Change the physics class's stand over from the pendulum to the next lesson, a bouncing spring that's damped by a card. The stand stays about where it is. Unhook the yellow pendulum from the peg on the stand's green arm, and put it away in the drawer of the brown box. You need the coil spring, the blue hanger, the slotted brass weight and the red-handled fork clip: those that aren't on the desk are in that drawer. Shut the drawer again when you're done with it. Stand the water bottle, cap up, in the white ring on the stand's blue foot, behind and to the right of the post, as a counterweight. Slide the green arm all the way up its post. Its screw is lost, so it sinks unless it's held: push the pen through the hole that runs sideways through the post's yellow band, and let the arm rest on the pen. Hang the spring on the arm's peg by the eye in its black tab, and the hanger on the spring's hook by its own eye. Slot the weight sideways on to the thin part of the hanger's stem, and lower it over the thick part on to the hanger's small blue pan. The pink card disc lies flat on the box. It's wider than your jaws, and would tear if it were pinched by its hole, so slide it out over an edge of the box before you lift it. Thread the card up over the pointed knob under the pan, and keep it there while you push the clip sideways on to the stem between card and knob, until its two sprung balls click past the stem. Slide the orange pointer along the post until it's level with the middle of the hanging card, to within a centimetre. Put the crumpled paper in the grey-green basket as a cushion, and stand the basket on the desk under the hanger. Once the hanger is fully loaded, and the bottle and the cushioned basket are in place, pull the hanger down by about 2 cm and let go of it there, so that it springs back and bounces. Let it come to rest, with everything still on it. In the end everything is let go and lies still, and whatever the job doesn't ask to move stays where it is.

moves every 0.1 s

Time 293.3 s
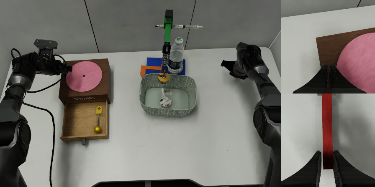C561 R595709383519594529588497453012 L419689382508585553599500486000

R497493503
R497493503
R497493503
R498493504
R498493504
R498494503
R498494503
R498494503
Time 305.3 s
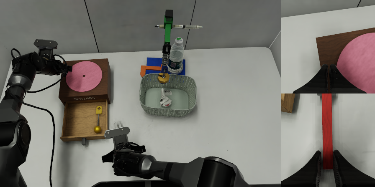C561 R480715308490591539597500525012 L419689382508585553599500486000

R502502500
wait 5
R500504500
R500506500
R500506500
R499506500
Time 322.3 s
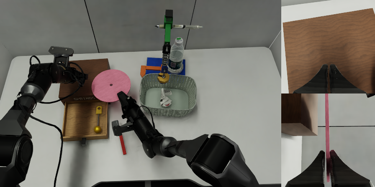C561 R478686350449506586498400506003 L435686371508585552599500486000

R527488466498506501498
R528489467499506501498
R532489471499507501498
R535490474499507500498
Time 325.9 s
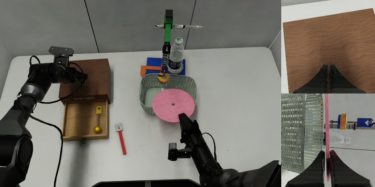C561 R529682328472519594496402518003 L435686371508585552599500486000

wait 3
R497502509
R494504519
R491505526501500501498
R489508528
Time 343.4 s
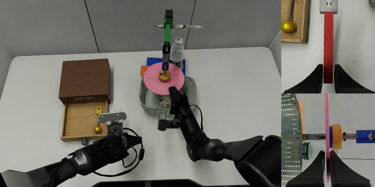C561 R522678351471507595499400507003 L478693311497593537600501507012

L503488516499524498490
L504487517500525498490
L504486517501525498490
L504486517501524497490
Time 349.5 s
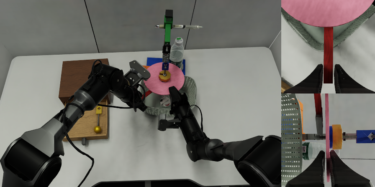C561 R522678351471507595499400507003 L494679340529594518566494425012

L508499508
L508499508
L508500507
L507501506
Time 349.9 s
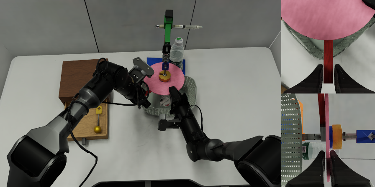C561 R522678351471507595499400507003 L497679343530593520566495425012

L506501505
L506501505
L506501505
L506501505
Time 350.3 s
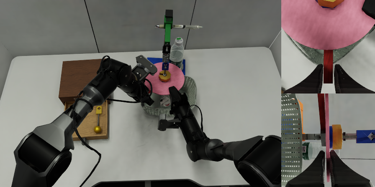C561 R522678351471507595499400507003 L500679345530593520566495425012

L506501505
L506501505
L504501503
L505501503
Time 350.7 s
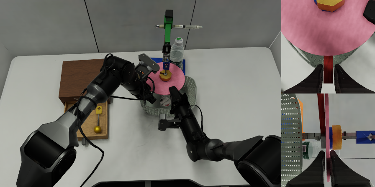C561 R523678351472507596500400508003 L501679346529594519566495425012

L505501504
L506501505
L507500505
L504500503
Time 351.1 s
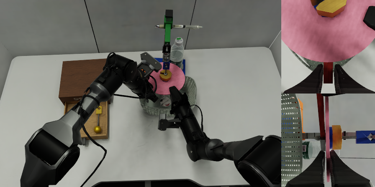C561 R523678351472507596500400508003 L502679348529594519566495425012

L502500502
L502500501
L502500501
L502500501
L502500502
L502500502
L502500501
L502500501
L502500502
L502500502
L502500502
L502500501
L502500502502500499525
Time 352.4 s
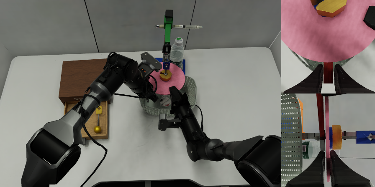C561 R523678351472507596500400508003 L503680348528594519566495425015

L502500501502500499525
L501500501501500499519
hold
hold
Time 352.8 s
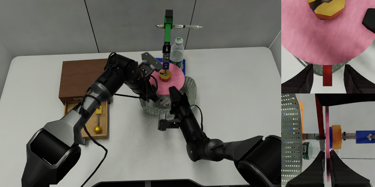C561 R522678351471507596499400507003 L503680348529594519566495425036

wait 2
L494493497
L487486493
L481480489501500499500
R502500501 L479479488502500499500
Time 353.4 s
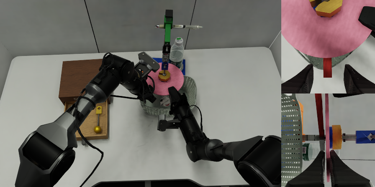C561 R522677351471507595499400507003 L500676346530593521566496425036

R503500501 L481482488
R503500501 L485488491
R502504501 L488491492500500499500
R502506501500501499498 L489492493
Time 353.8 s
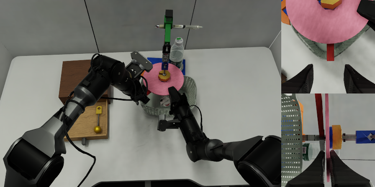C561 R522678351471507595499400507003 L496671343530592523566497425036

R502508501 L490493494
R502507501 L492495495
R502507501499501499498 L495498496
R502509501 L496499497
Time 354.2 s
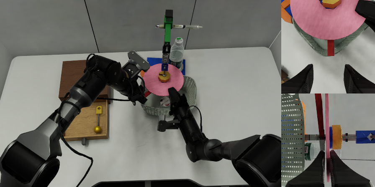C561 R522679351471508595498400508003 L494670343531592523566497425036

R502509501 L497499497
R502511501498501499498 L497499497
R502511501 L497500497
R502509501 L497499497
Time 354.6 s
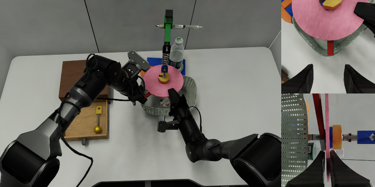C561 R522681351471509595497400508003 L494670343531592523566497425036

R502508501 L497499497
R502506501499501500540 L497500497
R502506501498501500540 L497499497
R502506501498501500538 L497499497
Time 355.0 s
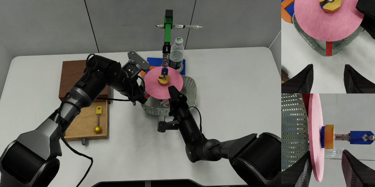C561 R522681351471508595498400508040 L494670343531592523566497425036

R501507501498501499518 L497499497
R501507501498501499505 L497499497
R501507501 L497499497
R502507501 L497500498
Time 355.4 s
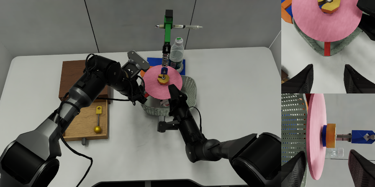C561 R522681351471508595498400508051 L494669343531592524567496425036

R502507501 L497501498
R501506501 L498502498
R501507501 L498502497
R502507501 L498501497
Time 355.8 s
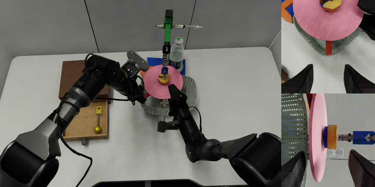C561 R522681351471508595497400508051 L494669343531592523567496425036

R502507501 L498501498
R502507501 L499501498
R502507501 L499501498
R502507501 L499501498
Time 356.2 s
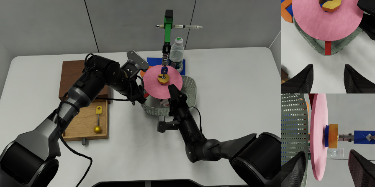C561 R522681351471508595497400508051 L494669343531592523567496425036

R501506501 L499501498
R501504501 L499501498
R501502500 L499501498
hold
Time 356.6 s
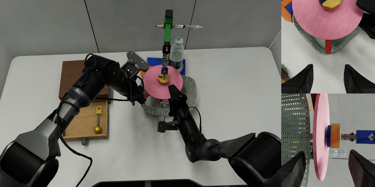C561 R522682351472509596497400509051 L494670342531592523566496425036

hold
hold
hold
hold
hold
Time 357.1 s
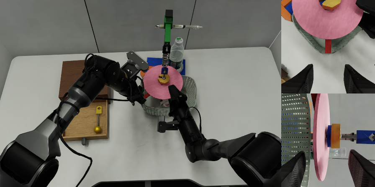C561 R522682351472510595497400509051 L494670342531592523566496425036

hold
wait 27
R503498488 L500500504499497497500
R507497477 L500501508498493494500
R507490472499501505500 L501501513496488490500
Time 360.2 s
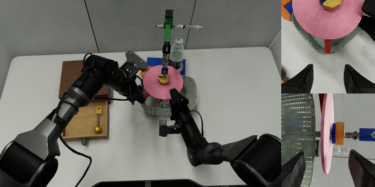C561 R523683347472512595496401511051 L494669342533592522568492427036

R506482474500502511500 L501502518494485487500
R502477484499504518500 L502503522493483486500
R499476493499505521500 L503505523493482485500
R497476499498505523500 L504505525493482485500
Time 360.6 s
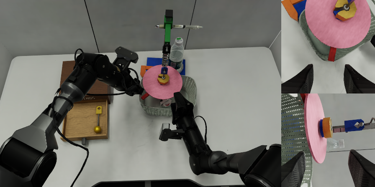C561 R525677342475510596512402513051 L493670347542588521578477442036

R496476502497505524500 L504503525494482485500
R494476504496505525500 L504505525494482485500
R493476505496505526500 L503505526494481485500
R493478505496506526500 L503508526494481485500
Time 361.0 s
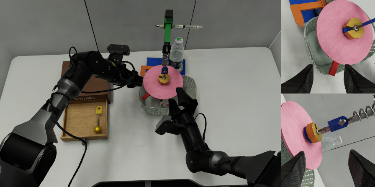C561 R524671343479509597538409516051 L493671354551582525583460460036

R493479505496506526500 L502511525493481485500
R493481504496505525500 L502515524492482485500
R494482504496505525500 L501517524492482485500
R493484504496505525500 L501520524492481485500
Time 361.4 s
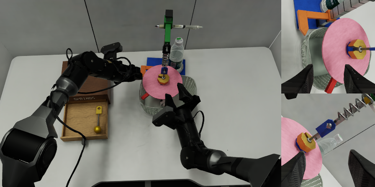C561 R523666344484509598561423517051 L493674360559575529581444481036

R493485505496505526500 L501521524492481486500
R493487505497505526500 L501523524492481486500
R493488505497505526500 L500524524492481486500
R493491504497506525500 L499525524493481485500
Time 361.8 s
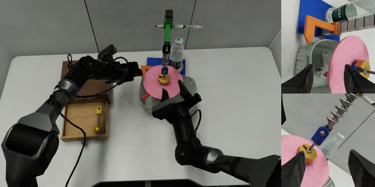C561 R522663346489510599581443515051 L494680367564568536572431501036

R493493504496505525500 L499527525493481485500
R492497504496505524500 L499526524493482487500
R492500505496504521500 L499525522494484489500
R493501504497503517500 L499521517495487491500
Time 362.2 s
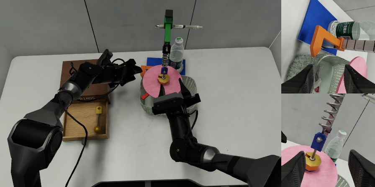C561 R521662347493512599593465511051 L494687373567561543559422519036

R493502503497503514500 L498518514496490493500
R493502503497502513500 L498516512496491494500
R493502503498502511500 L498515511497492495500
R493502502498501510500 L498515510497493496500
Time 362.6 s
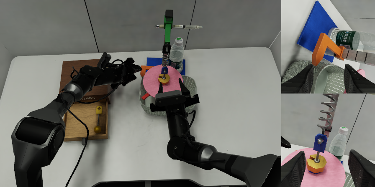C561 R521662348495514599597479508051 L494689376567557547550418528036

R493502502499501508500 L498514508498495498500
R492502503498502511500 L497514508498495498500
R492502504497502515500 L497514508498495498500
R493501503498502512500 L497512507498496498500
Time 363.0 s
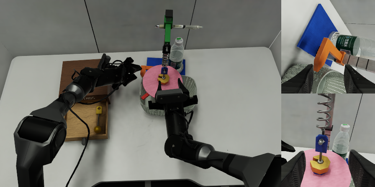C561 R520662349496516599599491506051 L494691378567555549546417531036

R493501502498501510500 L498511504499497500500
R493502502499501508500 L498509503
R494502501499500505500 L498508502
R494502501499499503500 L499508502
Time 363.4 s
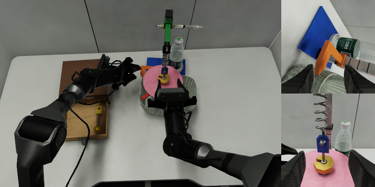C561 R520662349497517599600499504051 L493692378566555550545417532036

R494501501 L499508501
R495500501 L499507501
R495500501 L499507501
R495500501 L499508501
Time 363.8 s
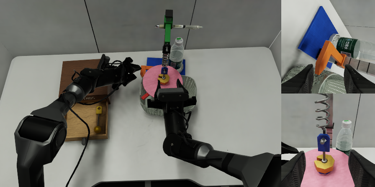C561 R519663349496518598600499504051 L493692378566555550545417532036

R496499501 L499507501
R496499501 L499507501
R496499501 L499507501
R496499501 L499507501
R496499501 L500507501
R496499501 L500507501
R497500500 L500507501
R498501500 L500507501
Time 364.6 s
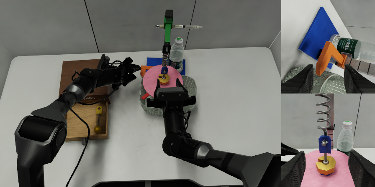C561 R519662349496517598600500504051 L493692379566555551545417533036

R498502500 L500506501
R498502500 L500505501
R498501500 L500505500
R498501500 L500505501
R498501500 L500505501
R498501499 L500505501
R498501499 L500505501
R498501500 L500505501
L500505501
L500505501
L500504500
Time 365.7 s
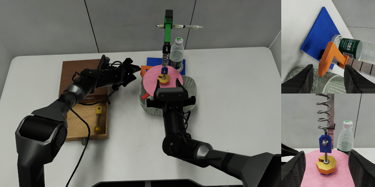C561 R519662349496517598600500504051 L493694379566556550545417533036

L500502500
hold
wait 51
L507505504
L514510509
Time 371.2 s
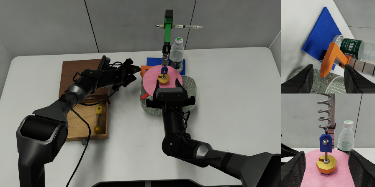C561 R518663349495517598600500505051 L494695379565556550546417533036

L517511512
L516508512
L513504511
L510502510
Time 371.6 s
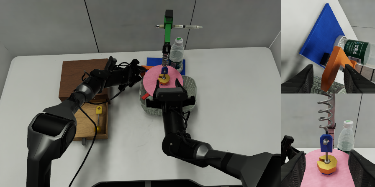C561 R518663349495517598600500505051 L499700382566557550545418534036

L506499508
L502497505
L501495504
L500495503
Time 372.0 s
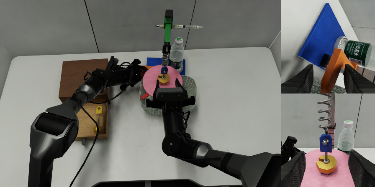C561 R518663349495517598600500505051 L500701383566557550545418534036

L500492503
L500489504502500499500
L501486504
L501483504503501499500
L500481504504500499500
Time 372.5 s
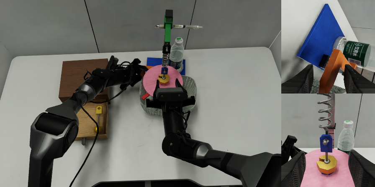C561 R518663349495517598600500505051 L500700383565557550545418534036

L500480504504500499500
L500478504505500499500
L500477503504501498500
L500477503504501499500
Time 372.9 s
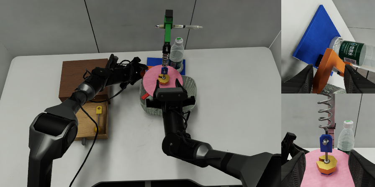C561 R518663349495517598600500505051 L500698383566556551545417533036

L500478503504500499500
L500475503504500498500
L500473503505500498500
L500471503505500498500
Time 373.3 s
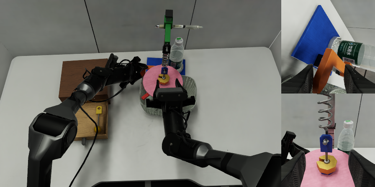C561 R518663349495517598600500505051 L500697383566555551545417532036

L500471504505500498500
L500471504505500498500
L501470504505500498500
L500469504505500497500
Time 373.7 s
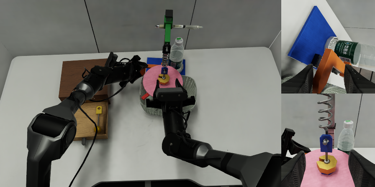C561 R518663349495517598600500505051 L500695383566555552545416531036

L501468504506500497500
L501467504506500497500
L501467504506500497500
L501468504505499497500
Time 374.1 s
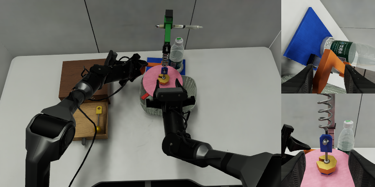C561 R518663349495517598600500505051 L500692384566553553545415529036

L501468504505500497500
L501469504505500497500
L501469504505500497500
L501470504505500497500
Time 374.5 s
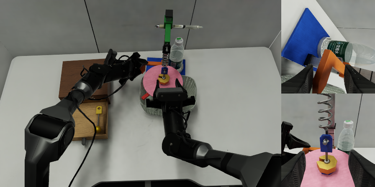C561 R518663349495517598600500505051 L500690384566552553545415528037

L501472504505500497500
L501474504505500497500
L501474504504500497500
L501475504504500497500
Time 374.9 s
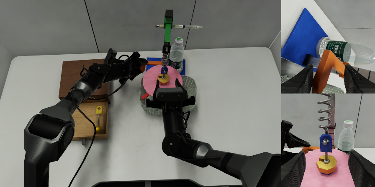C561 R518663349495517598600500505051 L500689384567552554544415527037

L501475504504499497500
L501475504504500498500
L501475504504500498500
L501475504504500497500
L501475504505500498500
L501475504505500498500
L501475504505500498500
L501475504504500498500
L501475503504500498500
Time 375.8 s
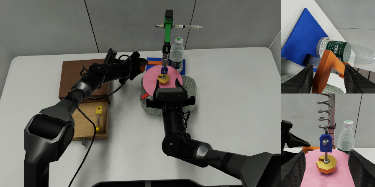C561 R518663349495517598600500505051 L500689384566552554544415528037

L500500500500500500500
hold
L500497500
L501497500
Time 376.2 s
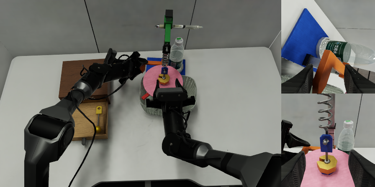C561 R518663349495517598600500505051 L500689384566552554544415528037

L501497500
L501497500
L501497500
L501497500
L501497500
L501497500
L500498500
L500498500
L500497500
L500498500
L500497500
L500497500
L500497500
L500497500
L500497500
L500498500
L500496500
L501494501
L500493501
L500491501502500499500
L500489502
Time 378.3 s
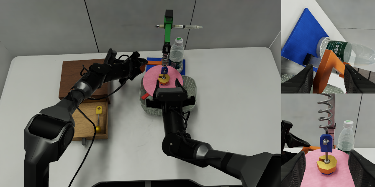C561 R518663349495517598600500505051 L500689384566552553544415528037

L501487502503500499500
L500487502
L500485502503500498500
L501483502503500498500
L501482503503500498500
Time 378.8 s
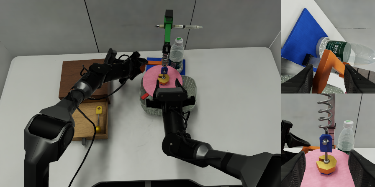C561 R518663349495517598600500505051 L500689384566552554544415528037

L500481503503500498500
L501479503503500498500
L501478503504500497500
L501477504504500497500
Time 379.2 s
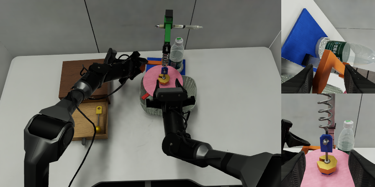C561 R518663349495517598600500505051 L500688384567552554544415527037

L501477504504500498500
L501476504504500497500
L501477504504500497500
L501478504504500498500
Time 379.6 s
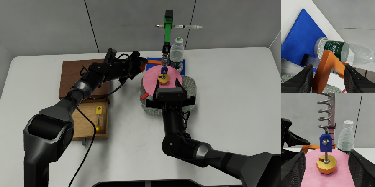C561 R518663349495517598600500505051 L500688384567551554544414527037

L501478504504500498500
L501478504504500497500
L501478504504500497500
L501479504504500498500
L501479503503500498500
L501479503503500498500
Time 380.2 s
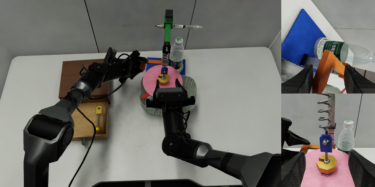C561 R518663349495517598600500505051 L500687384567551554544414527037

L501479503503500498500
L501480503504500498500
L501480504504500498500
L501481503504500498500
